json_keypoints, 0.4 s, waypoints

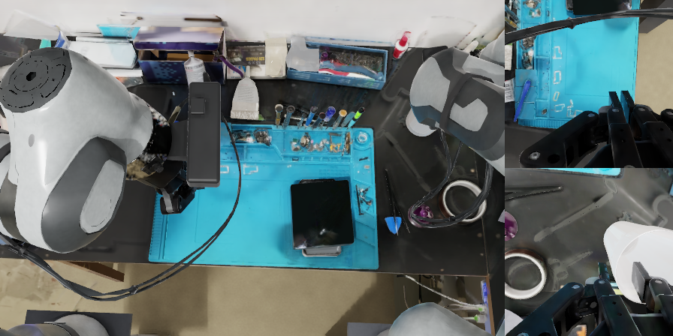R 445 -369 157, 12 1 -99, 99 6 12, 28. L 266 68 274, 1 -29 -96, -100 -5 0, 7. Camera 71 -24 963, 30 1 -95, 4 -100 0
{"right": {"points": [430.8, -370.2, 276.5, 421.6, -370.7, 154.4, 469.1, -367.9, 160.3]}, "left": {"points": [264.2, 103.1, 388.9, 252.7, 67.3, 274.2, 279.3, 68.6, 274.2]}}

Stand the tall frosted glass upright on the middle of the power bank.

{"right": {"points": [434.4, -369.7, 243.4, 425.0, -370.5, 121.4, 472.3, -367.7, 127.1]}, "left": {"points": [264.0, 102.9, 388.9, 252.7, 67.1, 274.1, 278.9, 68.4, 274.2]}}
